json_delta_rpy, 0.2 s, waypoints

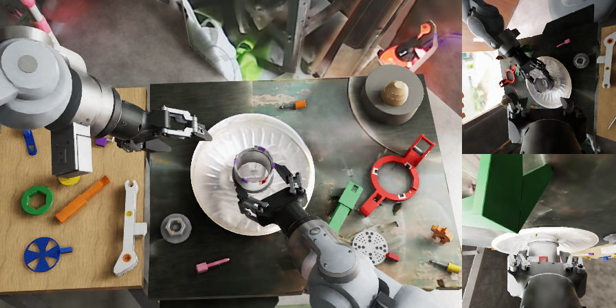R 499 51 39, 75 46 -48, -53 85 -1, 76. L 463 155 212, 21 -53 -82, -2 84 -54, 76. Camera 92 60 959, 43 4 -90, 8 -100 0

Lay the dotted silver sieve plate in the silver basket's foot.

{"right": {"position": {"x": -16.0, "y": -10.3, "z": 11.4}, "rotation": {"roll": 0.8, "pitch": 0.3, "yaw": 0.3}}, "left": {"position": {"x": 0.2, "y": 0.2, "z": 0.0}, "rotation": {"roll": 0.7, "pitch": 0.3, "yaw": 0.3}, "grip": 0.74}}
